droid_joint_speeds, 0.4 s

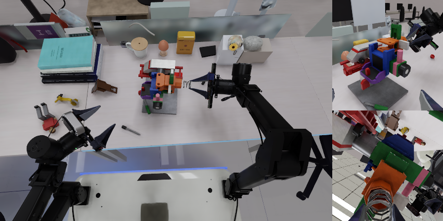R joints 0 99 66 -12 -75 105, 388 -153 205, 22 95 -20, -87 10 -49, 28. L joints -2 38 18 21 46 -1, 244 162 250, 64 -77 0, -77 -64 -1, 86. Camera 32 -29 793, 39 -3 -92, -4 -100 1

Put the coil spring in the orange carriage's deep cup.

[0.00, 0.00, -0.01, 0.01, 0.00, 0.01, 1.00, 0.00, 0.00, 0.00, 0.00, 0.00, 0.00, 0.01]
